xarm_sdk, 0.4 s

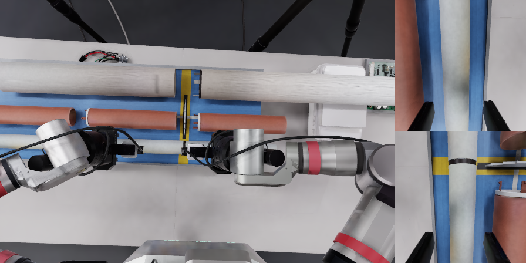R 242 -62 209, -3 19 -98, 100 1 -3, 59. L 238 247 206, -3 -19 -98, -100 -2 4, 59. Camera 309 23 1095, -1 -2 -100, 5 -100 2
right.set_servo_cartesian([242.2, -61.9, 209.2, -178.4, -11.0, 90.1])
right.set_gripper_position(578)
left.set_servo_cartesian([238.4, 246.7, 206.0, 178.0, -11.1, -88.7])
left.set_gripper_position(579)

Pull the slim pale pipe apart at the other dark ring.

right.set_servo_cartesian([241.6, -65.5, 209.2, -178.3, -11.0, 90.4])
right.set_gripper_position(590)
left.set_servo_cartesian([238.9, 239.8, 206.3, 178.0, -11.1, -88.9])
left.set_gripper_position(592)
